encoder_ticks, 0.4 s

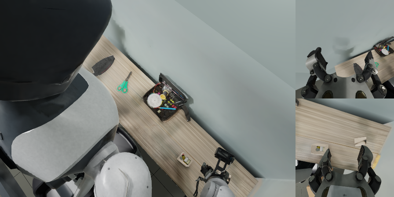R joints -18 19 -14 -117 -17 -1 24, 275 -465 101, 45 9 -89, 27 -96 4, 88. L joints 96 -72 -149 -118 14 -50 -70, 353 448 356, 90 -37 -25, -38 -92 -1, 121. Camera 66 -265 994, 24 25 -94, 72 -69 0
1844,2265,1883,718,1858,2039,2316,88,3144,1229,358,702,2207,1483,1251,121

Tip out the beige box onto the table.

1780,2321,1713,616,1793,2168,1952,88,3144,1229,358,702,2207,1483,1251,121
